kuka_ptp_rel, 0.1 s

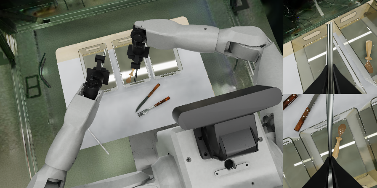R joints -62 -21 87 81 7 8 81, 500 75 114, -30 12 -94, 39 92 -1, 5. L joints -4 55 -23 -119 50 45 -16, 506 262 141, 65 -19 -73, -42 -90 -14, 11. Camera 144 148 1124, 19 -5 -98, -26 -97 0

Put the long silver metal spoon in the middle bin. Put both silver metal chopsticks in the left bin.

R: PTP_REL {A1 0.05, A2 0.96, A3 0.13, A4 -1.66, A5 0.00, A6 1.07, A7 -0.17}
R: GRIP(0.0)
L: PTP_REL {A1 2.24, A2 0.48, A3 -2.45, A4 1.87, A5 0.29, A6 -0.57, A7 0.57}
L: GRIP(0.0)
